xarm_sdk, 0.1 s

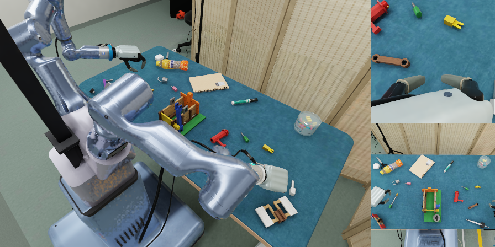R 379 -460 64, 48 45 -76, 59 -80 -10, 24, tips -6 73 133, -4 120 140, -12 86 85, -30 85 81, -49 91 78. L 381 278 184, 16 -33 -93, 91 -31 27, 20, tips -8 73 133, -6 118 140, 5 86 86, 23 87 81, 41 93 79. Camera -130 -521 780, 49 47 -73, 68 -73 0
right.set_servo_cartesian([378.7, -460.5, 63.8, -172.3, -40.4, 31.4])
right.set_gripper_position(202)
right.move_thumb(-5.6, 72.9, 132.9)
right.move_index(-4.1, 120.2, 139.7)
right.move_middle(-12.1, 86.0, 85.1)
right.move_ring(-30.1, 85.5, 80.6)
right.move_little(-49.2, 91.0, 77.9)
left.set_servo_cartesian([381.4, 277.5, 184.3, 164.0, 14.5, 67.4])
left.set_gripper_position(169)
left.move_thumb(-7.7, 72.5, 133.5)
left.move_index(-6.0, 117.8, 140.3)
left.move_middle(4.7, 86.0, 85.6)
left.move_ring(22.6, 87.0, 81.0)
left.move_little(41.2, 93.4, 78.5)

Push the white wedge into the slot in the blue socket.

right.set_servo_cartesian([383.3, -487.3, 64.0, -174.1, -37.9, 29.0])
right.set_gripper_position(249)
right.move_thumb(-5.6, 73.8, 132.7)
right.move_index(-4.1, 119.5, 139.4)
right.move_middle(-12.1, 85.9, 85.2)
left.set_gripper_position(193)
left.move_thumb(-7.7, 73.2, 133.3)
left.move_index(-5.9, 117.2, 140.1)
left.move_ring(22.6, 87.0, 81.1)
